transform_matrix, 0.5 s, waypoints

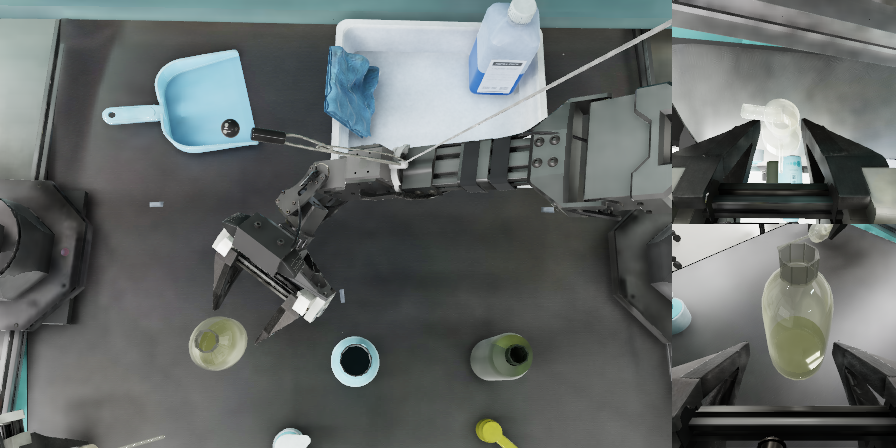R -84 131 62, -74 53 -41, 59 81 -2, 62. L -257 325 18, 22 -63 -75, 95 32 1, 30. Camera -160 5 803, 26 1 -97, 2 -100 -1
right matrix: -0.323 0.587 -0.742 -0.084 0.255 0.809 0.530 0.131 0.911 -0.018 -0.411 0.062; gripper: 0.062
left matrix: -0.233 0.948 0.216 -0.257 0.712 0.318 -0.626 0.325 -0.662 0.008 -0.749 0.018; gripper: 0.030

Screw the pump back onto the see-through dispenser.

right matrix: -0.326 0.580 -0.746 -0.081 0.253 0.814 0.522 0.132 0.911 -0.019 -0.412 0.062; gripper: 0.063
left matrix: -0.235 0.947 0.221 -0.255 0.712 0.322 -0.623 0.323 -0.661 0.011 -0.750 0.031; gripper: 0.014
